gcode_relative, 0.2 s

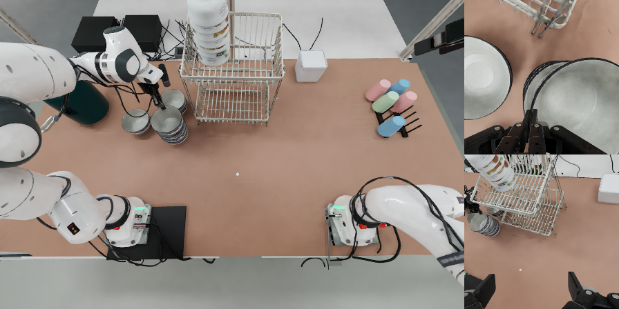R 248 -348 683, 37 39 -84, 32 -90 -28, 89. L 483 369 192, -15 -9 -98, -92 -34 17, 4. Camera -55 18 936, 36 1 -93, -1 -100 -2

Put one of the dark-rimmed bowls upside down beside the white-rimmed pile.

T1 G91 G1 X2.4 Y29.6 Z2.1 A0.0 B-0.2 C-0.1 S89.3
T2 G91 G1 X-7.7 Y-9.1 Z18.5 A-2.5 B1.0 C1.2 S0.0
